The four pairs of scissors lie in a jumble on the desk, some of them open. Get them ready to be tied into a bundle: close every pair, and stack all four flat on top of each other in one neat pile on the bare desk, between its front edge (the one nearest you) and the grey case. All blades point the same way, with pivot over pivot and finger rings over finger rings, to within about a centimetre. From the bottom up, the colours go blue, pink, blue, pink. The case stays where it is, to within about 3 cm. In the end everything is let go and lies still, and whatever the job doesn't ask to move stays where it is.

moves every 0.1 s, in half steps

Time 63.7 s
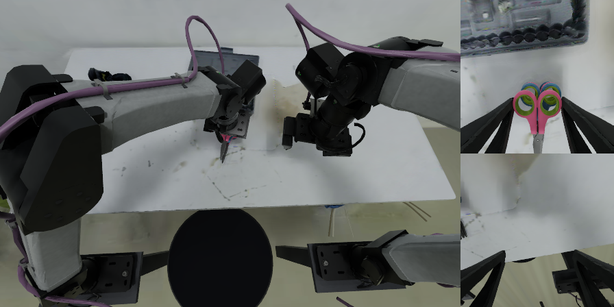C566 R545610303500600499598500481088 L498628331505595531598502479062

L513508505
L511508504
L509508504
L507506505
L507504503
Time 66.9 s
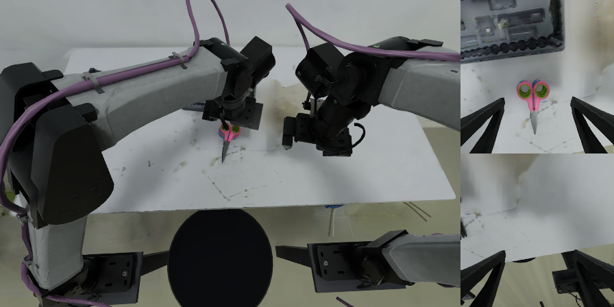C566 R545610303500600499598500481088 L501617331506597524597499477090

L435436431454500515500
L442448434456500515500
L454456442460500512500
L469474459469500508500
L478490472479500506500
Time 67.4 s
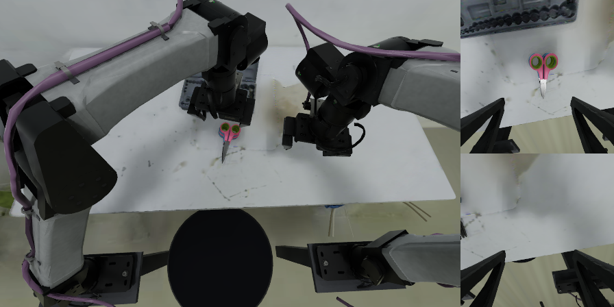C566 R545610303500600499598500481088 L494608323500600504597500477090

L484496481487500505500
L492494489494498501500
L495492497
L496492499
L496492501
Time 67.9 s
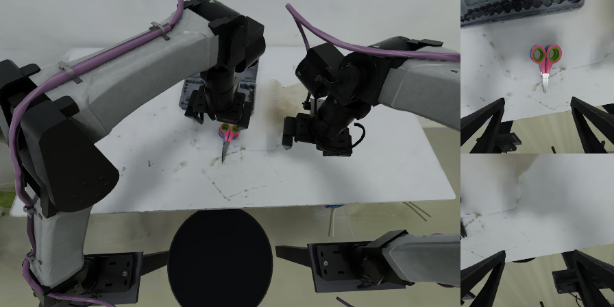C566 R545610303500600499598500481088 L492608321499600500597501477090

L498492502
L500492502
L502492502
L502496502
L502496502
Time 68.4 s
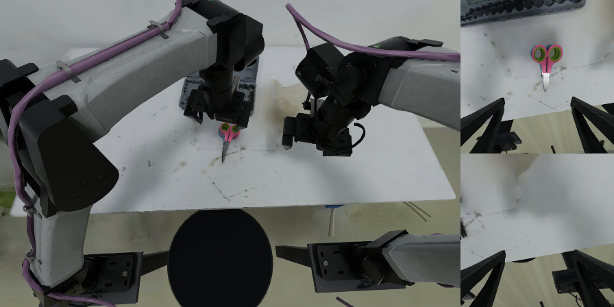C566 R545610303500600499598500481088 L492608321499600499597501477090

L500496502
L500496502
L500496502
L500496502
hold
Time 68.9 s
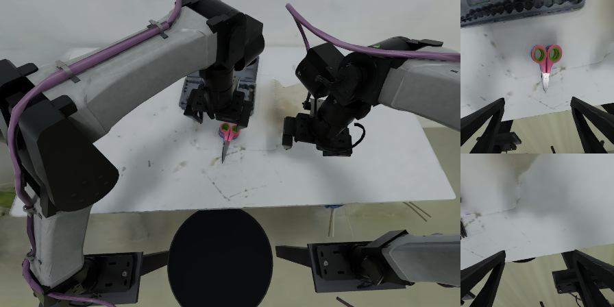C566 R545610303500600499598500481088 L492608321499600500597501477090

hold
hold
hold
hold
hold
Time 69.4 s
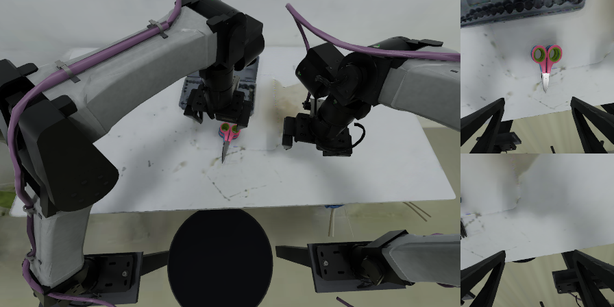C566 R545610303500600499598500481088 L492608321499600500597501477090

done
